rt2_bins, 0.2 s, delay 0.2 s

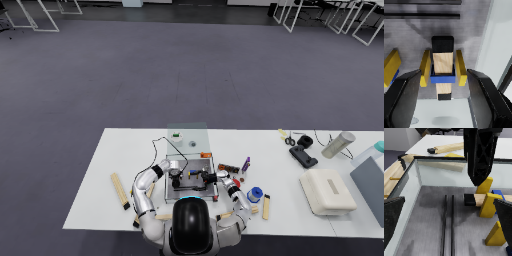R 282 -18 105, -6 98 -21, 100 6 0, 80. L 316 74 86, 13 2 -99, -5 100 1, 42. Camera -108 13 1027, 65 -3 -76, -3 -100 2

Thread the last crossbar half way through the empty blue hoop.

0 128 128 128 128 128 128 14 128 128 128 128 128 128 129
